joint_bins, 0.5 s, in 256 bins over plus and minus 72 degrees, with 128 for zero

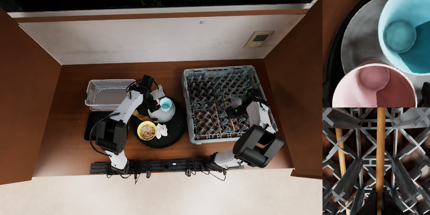R joints -31 98 67 -55 -4 -31, 280 -401 78, 11 2 -99, 2 -100 -1, 7. L joints -20 110 84 -49 13 41, 377 64 92, 14 -30 -94, -90 -44 1, 96. Camera 35 25 895, 36 0 -93, -4 -100 -1

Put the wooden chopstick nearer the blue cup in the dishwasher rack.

128 129 127 130 129 128 0 128 129 127 130 128 128 255
